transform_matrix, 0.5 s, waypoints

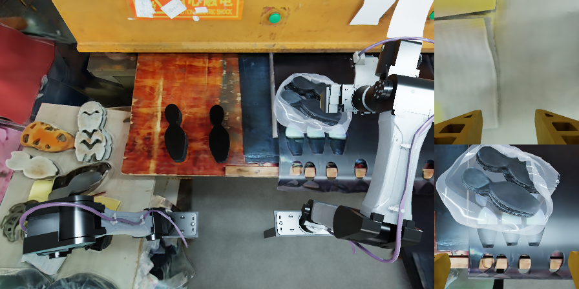R 276 -277 446, 47 -1 -88, -1 -100 1, 93. L -26 464 68, 12 -8 -99, -23 -97 5, 37. Camera -71 46 1064, 35 1 -94, -1 -100 -2
right matrix: 0.885 -0.007 0.466 0.276 -0.002 -1.000 -0.010 -0.277 0.466 0.008 -0.885 0.446; gripper: 0.093
left matrix: 0.966 -0.233 0.117 -0.026 -0.225 -0.971 -0.079 0.464 0.132 0.050 -0.990 0.068; gripper: 0.037

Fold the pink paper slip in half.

left matrix: 0.972 -0.236 0.018 -0.031 -0.235 -0.972 -0.017 0.480 0.022 0.012 -1.000 0.044; gripper: 0.036
